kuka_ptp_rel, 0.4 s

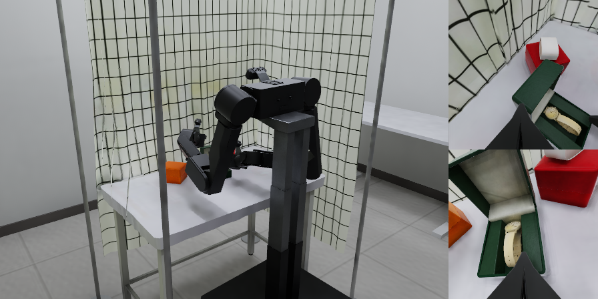R joints 4 9 51 -109 -24 -61 18, 335 -55 69, 86 3 -51, -16 -93 -32, 0. L joints 19 -3 -6 91 29 -49 -64, 460 25 169, 43 -72 -54, -86 -51 0, 0. Camera -1073 1159 834, 72 -61 -34, -64 -76 0

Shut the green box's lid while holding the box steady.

R: PTP_REL {A1 -0.03, A2 -0.14, A3 0.02, A4 0.14, A5 -0.14, A6 0.03, A7 -0.14}
L: PTP_REL {A1 0.78, A2 1.02, A3 -0.61, A4 -1.21, A5 -1.59, A6 0.27, A7 0.80}
